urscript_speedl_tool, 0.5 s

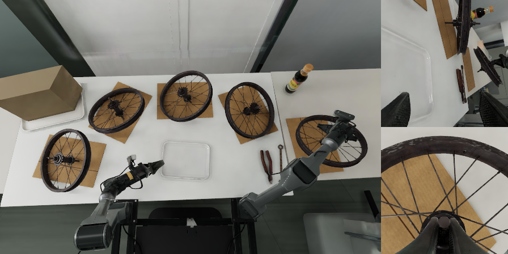R 712 1001 344, 45 85 27, 81 -27 -52, 9. L -135 1024 195, 80 32 51, 43 -90 -11, 65. Camera 1193, 1 94 35, 100 -1 0

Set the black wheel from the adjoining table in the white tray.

speedl(in_tool([-0.009, -0.089, -0.101, 0.12, 0.24, 0.01]), a=5) # right
rq_move(255) # right
speedl(in_tool([0.000, 0.000, 0.000, 0.00, 0.00, 0.00]), a=5) # left
rq_move(87) # left
